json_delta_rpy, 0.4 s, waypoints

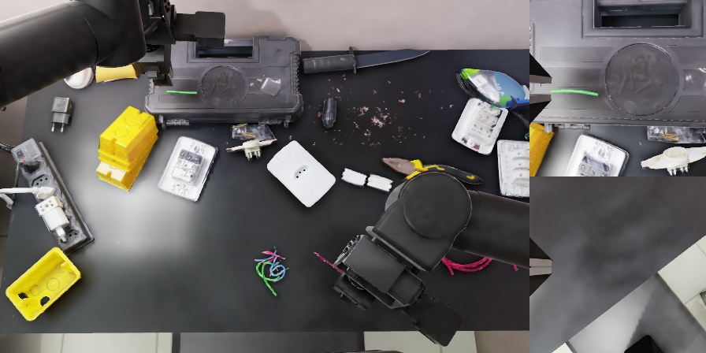R 194 -140 93, 0 0 -100, -78 62 0, 1. L 565 188 119, 0 0 -100, -100 0 0, 11. Camera 150 6 862, 28 0 -96, -1 -100 0

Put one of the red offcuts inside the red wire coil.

{"right": {"position": {"x": 47.7, "y": -149.2, "z": -5.7}, "rotation": {"roll": -0.2, "pitch": 0.2, "yaw": 23.4}, "grip": 0.00}, "left": {"position": {"x": -128.3, "y": -67.6, "z": -5.5}, "rotation": {"roll": -0.1, "pitch": 0.2, "yaw": 9.7}, "grip": 0.17}}
